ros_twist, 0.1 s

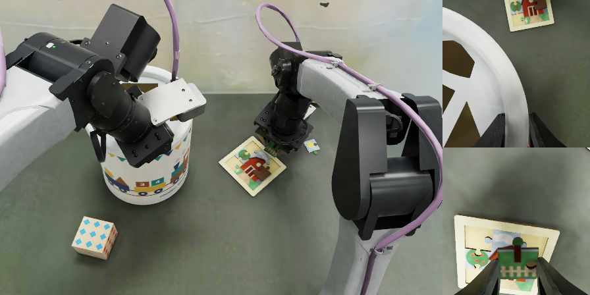R 386 -203 57, 0 0 -100, -63 -77 0, 28. L 293 29 223, 21 -37 -91, -87 -50 0, 18. Camera -3 -3 713, 50 -11 -86, -5 -99 10

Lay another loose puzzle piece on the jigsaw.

right_twist: {linear: {x: 0.008, y: 0.043, z: -0.057}, angular: {x: 0.00, y: 0.02, z: 0.03}}
right_gripper: {position: 0.023}
left_twist: {linear: {x: 0.000, y: 0.000, z: 0.000}, angular: {x: 0.00, y: 0.00, z: 0.00}}
left_gripper: {position: 0.013}
